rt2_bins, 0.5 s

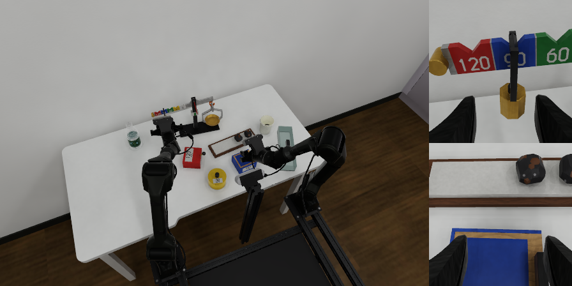R 284 -183 102, 72 6 -69, 4 -100 -4, 49. L 563 115 157, 96 -14 -26, -14 -99 0, 39. Camera -316 243 1181, 53 -23 -81, -40 -92 0

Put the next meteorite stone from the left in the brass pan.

0 165 123 113 124 119 109 123 128 128 128 128 128 128 149
